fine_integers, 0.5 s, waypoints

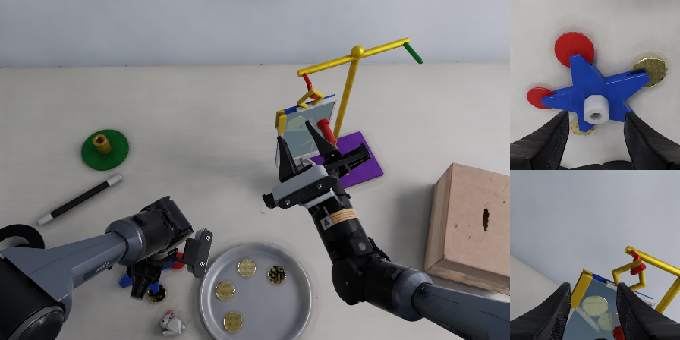R 370 -51 271, 93 36 3, 31 -85 41, 41. L 247 207 48, 6 34 -94, -98 18 0, 48. Camera 2 -2 862, 47 2 -88, 2 -100 -1
37029,-5130,27076,19920,8331,22224,4054,24738,20737,4817,-18329,21892,3301,4789

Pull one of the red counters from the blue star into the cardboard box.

37030,-5133,27076,19919,8332,22223,4006,24843,21628,2679,-18571,21737,3164,4822
